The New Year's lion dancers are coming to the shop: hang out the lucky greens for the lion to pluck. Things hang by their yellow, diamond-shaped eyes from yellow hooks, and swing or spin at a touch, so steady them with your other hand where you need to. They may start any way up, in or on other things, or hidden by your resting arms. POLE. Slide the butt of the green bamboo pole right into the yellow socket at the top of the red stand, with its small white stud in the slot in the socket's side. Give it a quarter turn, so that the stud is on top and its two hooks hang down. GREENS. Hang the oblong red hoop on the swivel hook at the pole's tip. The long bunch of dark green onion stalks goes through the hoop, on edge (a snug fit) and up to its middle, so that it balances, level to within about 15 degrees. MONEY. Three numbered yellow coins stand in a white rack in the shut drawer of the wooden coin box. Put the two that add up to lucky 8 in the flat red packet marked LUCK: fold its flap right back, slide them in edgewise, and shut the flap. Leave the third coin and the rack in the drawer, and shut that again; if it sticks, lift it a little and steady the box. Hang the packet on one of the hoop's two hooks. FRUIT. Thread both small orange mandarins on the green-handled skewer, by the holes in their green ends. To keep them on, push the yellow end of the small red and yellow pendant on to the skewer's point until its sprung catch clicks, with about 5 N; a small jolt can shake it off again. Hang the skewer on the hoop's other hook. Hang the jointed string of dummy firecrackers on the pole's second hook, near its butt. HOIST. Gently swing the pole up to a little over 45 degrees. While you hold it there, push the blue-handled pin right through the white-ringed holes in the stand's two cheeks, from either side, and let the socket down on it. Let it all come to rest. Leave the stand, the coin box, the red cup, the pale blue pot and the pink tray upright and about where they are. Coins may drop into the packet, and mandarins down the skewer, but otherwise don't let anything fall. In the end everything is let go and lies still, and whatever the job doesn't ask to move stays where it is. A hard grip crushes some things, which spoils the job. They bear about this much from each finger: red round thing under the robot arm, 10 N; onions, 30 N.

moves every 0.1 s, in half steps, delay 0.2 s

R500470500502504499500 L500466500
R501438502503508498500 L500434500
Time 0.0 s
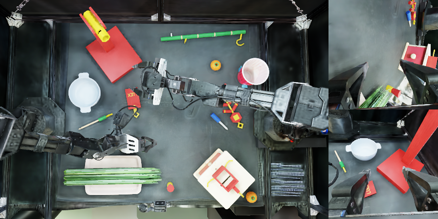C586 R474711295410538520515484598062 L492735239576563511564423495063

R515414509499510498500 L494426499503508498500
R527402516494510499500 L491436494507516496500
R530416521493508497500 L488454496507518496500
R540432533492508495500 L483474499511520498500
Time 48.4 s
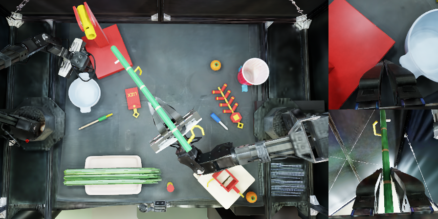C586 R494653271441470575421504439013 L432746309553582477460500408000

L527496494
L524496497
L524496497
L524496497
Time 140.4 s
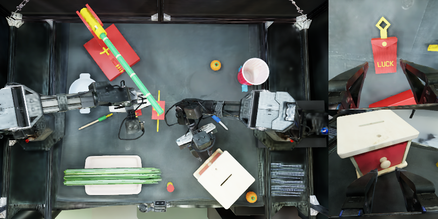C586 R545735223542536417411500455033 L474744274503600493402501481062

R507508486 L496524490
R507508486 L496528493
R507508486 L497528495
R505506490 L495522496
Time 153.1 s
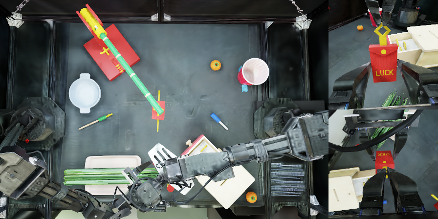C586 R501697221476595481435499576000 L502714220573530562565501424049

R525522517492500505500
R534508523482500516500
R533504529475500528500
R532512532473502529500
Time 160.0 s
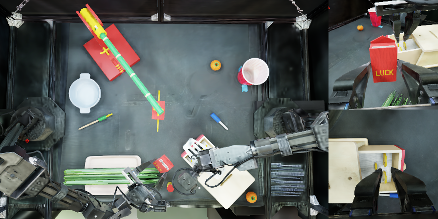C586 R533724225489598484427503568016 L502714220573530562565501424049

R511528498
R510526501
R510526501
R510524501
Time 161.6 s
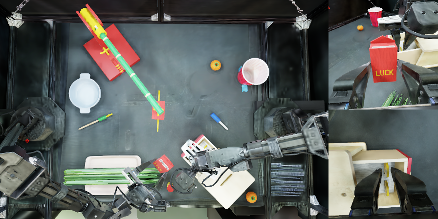C586 R533732224490598485428503569016 L502714220573530562565501424049

hold
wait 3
R500500500500500500484
R500500500500500500484
R500500500500500500495
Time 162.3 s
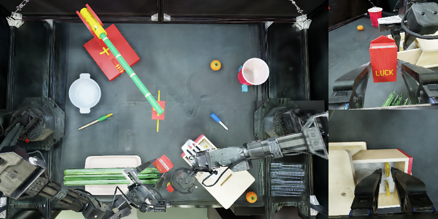C586 R533732224490598485428504569004 L502714220573530562565501424049

hold
hold
hold
hold
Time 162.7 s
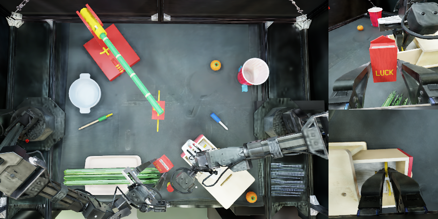C586 R533732224491598485428504569003 L502714220573530562565501424049

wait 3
R498486501
R498472501
R497472499
R492476498
R492484498
R492486498
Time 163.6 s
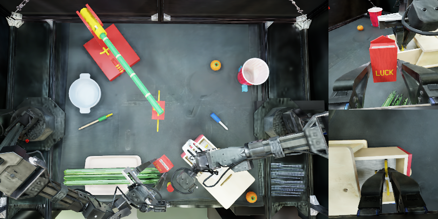C586 R534731224492599486427504569003 L502714220573530562565501424049

R492486498
R492486498
R492490498
R493492500
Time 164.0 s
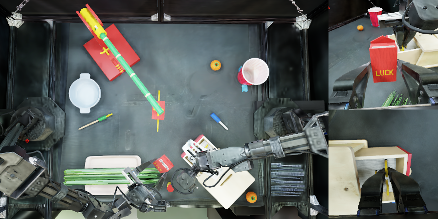C586 R534730224492599486427504569003 L502714220573530562565501424049

R496496498
hold
hold
hold
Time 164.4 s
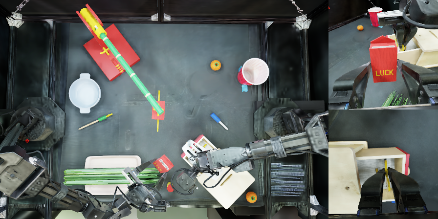C586 R533729224491598485427503569003 L502714220573530562565501424049

hold
R497470502
R495438503
R490412504499494503498
R488404508499488503498
R484420505499474506498
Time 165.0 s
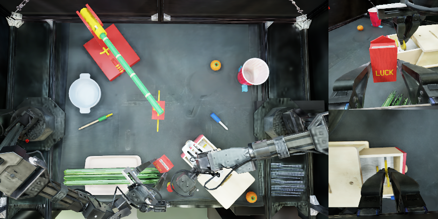C586 R532720224490598485427503568003 L502714220573530562565501424049

R482440502498464508498
R481454500498460508498
R483458499498458508498
R481460500498458508498
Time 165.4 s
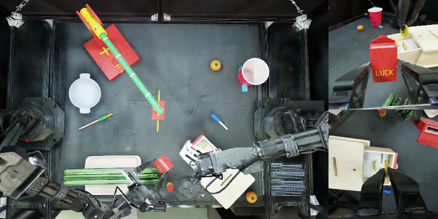C586 R529708224489598482414500551003 L502714220573530562565501424049

R480460499498460508498
R480462499498460508498
R480468499498458508498
R478474500498460508498
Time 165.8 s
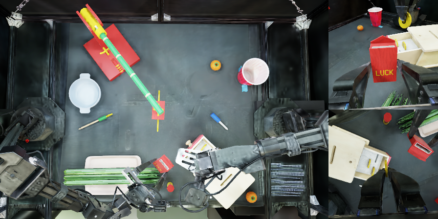C586 R526700223488597478404494526003 L502714220573530562565501424049

R477476501498460508498
R476480499499460510498
R477484501499460510498
R474488500499460510498
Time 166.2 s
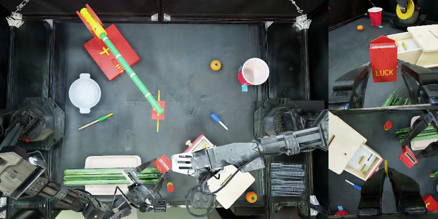C586 R522694223487596474401486500003 L502714220573530562565501424049

R472492504498460511498
R470498505498460511498
R468500506498462511498
R467506504499462513498
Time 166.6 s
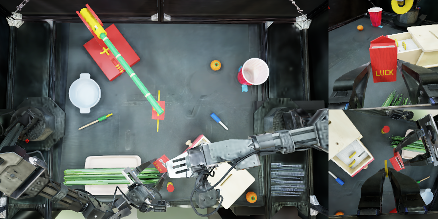C586 R517691223486594469406477474003 L502714220573530562565501424049

R467510507499462513498
R465518508499462513498
R465522508500466512498
R474518507500476507498
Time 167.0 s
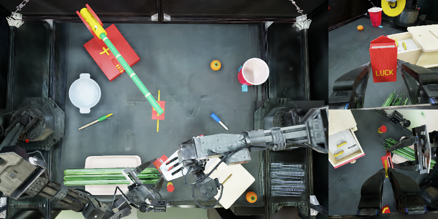C586 R511691224485593465419468451003 L502714220573530562565501424049

R482520502499486503498
R487522499498492501498
R490524499
R490524499500496500498
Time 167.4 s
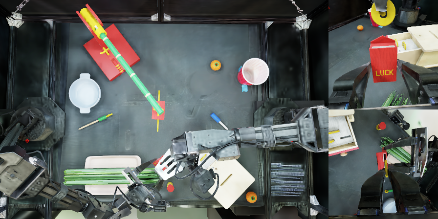C586 R507694225485592464427465442003 L502714220573530562565501424049

R493524500
R496526500500496500498
R496524500
R501522502
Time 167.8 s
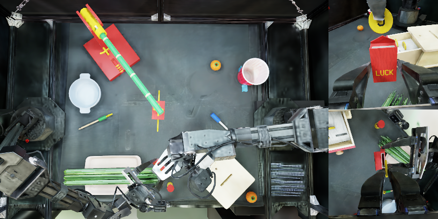C586 R505696224483591463429463440003 L502714220573530562565501424049

R506520501
R507518503
R507518503
R507518503
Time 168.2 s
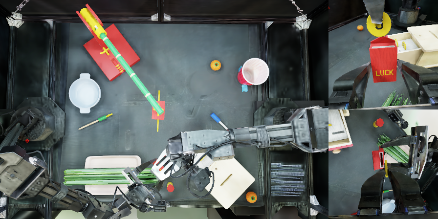C586 R504696224482591463430462440003 L502714220573530562565501424049

R504514502
R503508501
R503504501
hold
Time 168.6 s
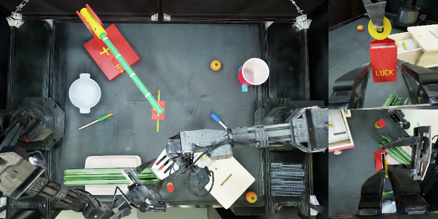C586 R505698224484592463429464440003 L502714220573530562565501424049

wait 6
R502504499
R503510498
R502512499
R501512497500498500498
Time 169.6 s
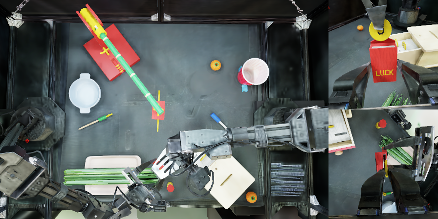C586 R505699225485592463429464440003 L502714220573530562565501424049

R500506496
R500504496
hold
hold
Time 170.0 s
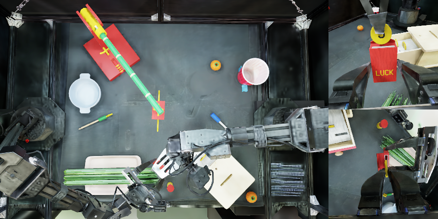C586 R505701225485592463429464439003 L502714220573530562565501424049

hold
hold
hold
R500500496
R500502493
R500502493
R501500494
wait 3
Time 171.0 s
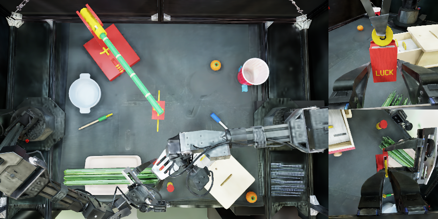C586 R505701223485592463429464439003 L502714220573530562565501424049

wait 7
R498504501
R496508500
R496512500
R496512498
R497508499
R499506498
R499504498
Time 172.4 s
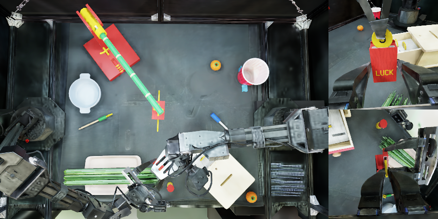C586 R505703223485592463429464439003 L502714220573530562565501424049

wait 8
R499504498
R498508497
R498514497
R498516497
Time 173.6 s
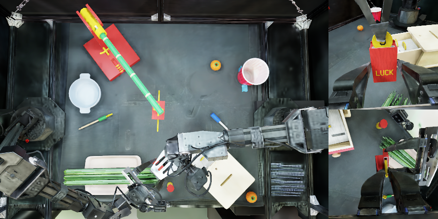C586 R504704223485592463429464439003 L502714220573530562565501424049

R500512496
R502506496
R503506498501500497514
R502504499499500498508
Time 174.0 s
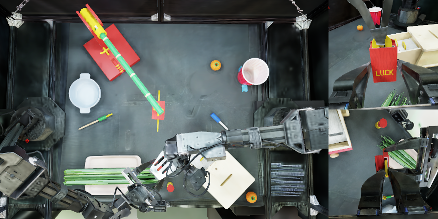C586 R504705223485592463429464439003 L502714220573530562565501424049

R502504499
hold
hold
hold
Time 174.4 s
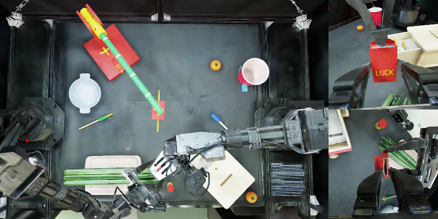C586 R504705222485592463429464439011 L502714220573530562565501424049

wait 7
R510474508502502499500
R519448514
R530442517498518497507
R531446516495532496507
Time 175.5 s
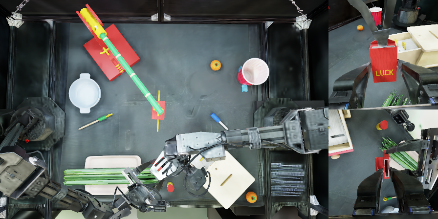C586 R506704223488592463429466439011 L502714220573530562565501424049

R535466513496540493500
R535484511496542493500
R536494508495542492500
R535498506495542492500
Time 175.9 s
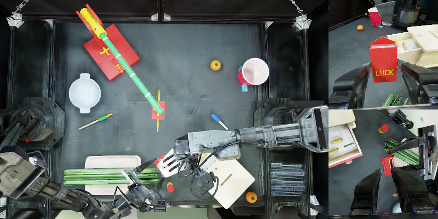C586 R512699225485592464415469457017 L502714220573530562565501424049

R535502503495540492500
R537504502495540492500
R537508502495540492500
R537510502495540492500
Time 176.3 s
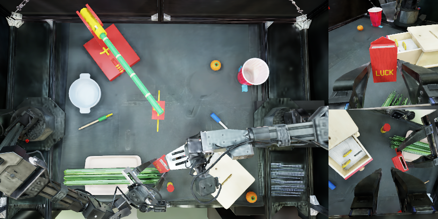C586 R519700226483592465405475482017 L502714220573530562565501424049

R536514501495540492500
R536518501496540490500
R534520502496540490500
R535524503495540492500
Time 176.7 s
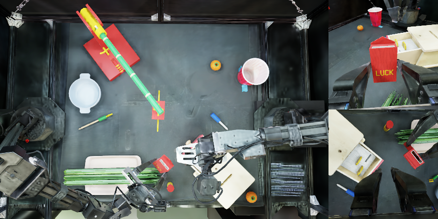C586 R526704226481592467402483508017 L502714220573530562565501424049

R534526502495540492500
R535530503495540492500
R534534502495540492500
R534534502495540492500
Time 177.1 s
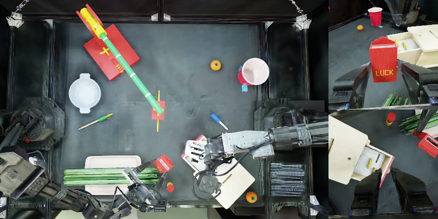C586 R533709227480593469406491533017 L502714220573530562565501424049

R532536501496538490500
R527534502497532492500
R523530502497526495500
R510516501499514498500
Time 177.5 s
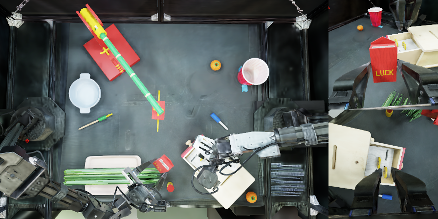C586 R539716227479594471417498555017 L502714220573530562565501424049

R507512500500512500500
R507512500499512498500
R509514499499512498500
R507512500499510498500
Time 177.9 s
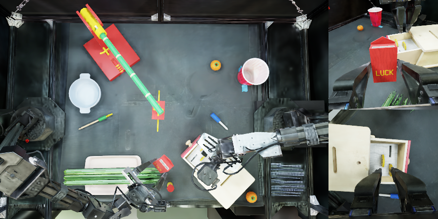C586 R542719227479594473422501563017 L502714220573530562565501424049

R506512498499510498500
R507512500499510498500
R504512500500510500500
R502506499498506501500
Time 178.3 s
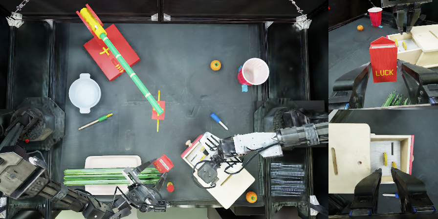C586 R544722228479594473427503568017 L502714220573530562565501424049

hold
hold
R496498500
R496498500
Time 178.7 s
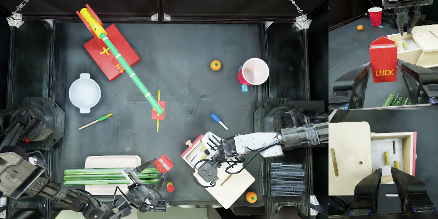C586 R544723227479594473428504569017 L502714220573530562565501424049

R497498502
hold
hold
hold
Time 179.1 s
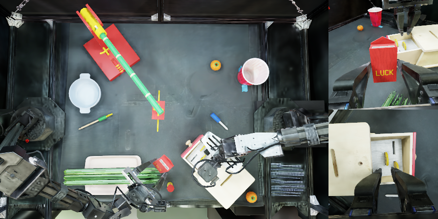C586 R544723227479594473428504569017 L502714220573530562565501424049

R495514496
R493526493501496502500
R493534493
R496528493
R500524493
R500522493
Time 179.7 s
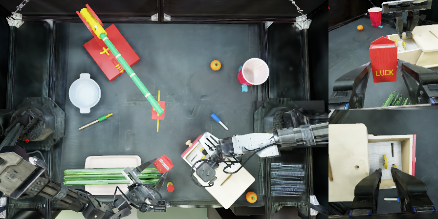C586 R542726227477594473428502569017 L502714220573530562565501424049

R498522494
R500520493
R500520493
R500520493
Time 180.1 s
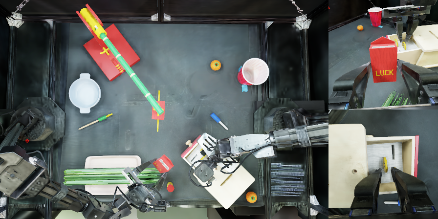C586 R541729226477594473428502569017 L502714220573530562565501424049

R501518494
R501512494
R502508496
R503506498
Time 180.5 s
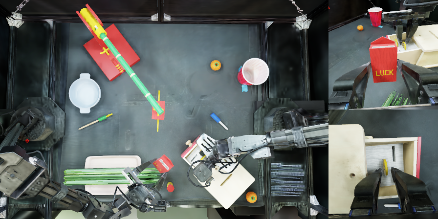C586 R541731225477594473428502569017 L502714220573530562565501424049

R503506498
R503506498
R503504498
hold
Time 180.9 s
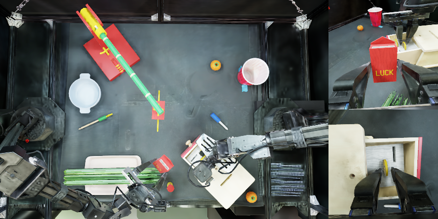C586 R541731225478594473427503569017 L502714220573530562565501424049

hold
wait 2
R500502500500498500483
R500500500500500500483
R500500500500500500495
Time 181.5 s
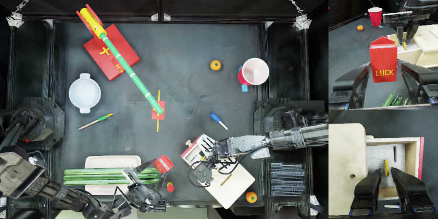C586 R541732225478594473427503568006 L502714220573530562565501424049

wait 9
R498486501
R498472501
R497474502
R494478499
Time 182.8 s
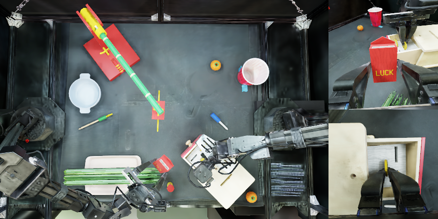C586 R542731225479594473426503568003 L502714220573530562565501424049

R492484498
R493486497
R493486497
R492486495
